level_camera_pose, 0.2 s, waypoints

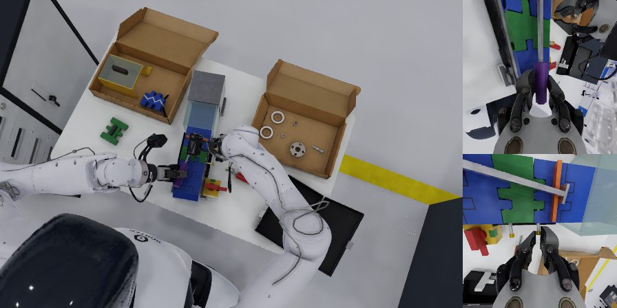R -44 1210 336, -37 90 23, 17 -17 97, 8. L -151 1181 244, 71 69 14, 70 -69 -17, 24. Camera 1321, 1 97 25, 100 -1 0
R489803334463590523517483597008 L462795311571569514570431483024

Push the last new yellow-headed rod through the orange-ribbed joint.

R489803334463590523518483597000 L462795311572569513570430483007
